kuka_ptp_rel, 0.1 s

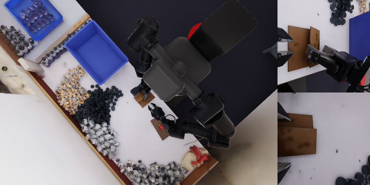R joints 33 -19 35 -119 -48 33 -46, 166 -28 24, 42 21 -88, -3 -97 -24, 83. L joints 12 53 -45 -116 0 11 -36, 176 81 59, -1 -74 -67, -100 2 0, 19. Camera 220 -10 1418, -3 -4 -100, -75 67 0

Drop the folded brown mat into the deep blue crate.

R: PTP_REL {A1 -0.40, A2 -0.05, A3 0.23, A4 0.51, A5 0.49, A6 -0.15, A7 0.38}
R: GRIP(82.2)
L: GRIP(20.1)
